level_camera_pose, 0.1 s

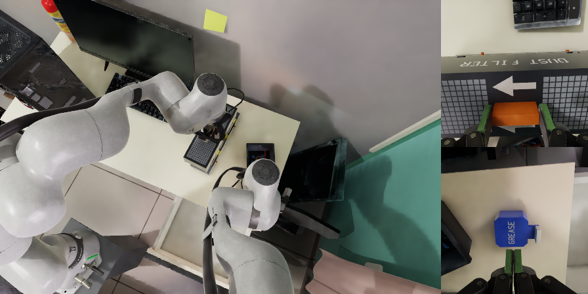R 113 1032 143, 0 100 0, -43 0 -90, 0. L -28 979 356, -2 100 0, 45 1 89, 50. Camera 1147, 1 96 29, 100 -1 0
R528758286500600500457500410000 L493745339498600500545501589050

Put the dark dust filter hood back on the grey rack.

L496747340500600500545500589011
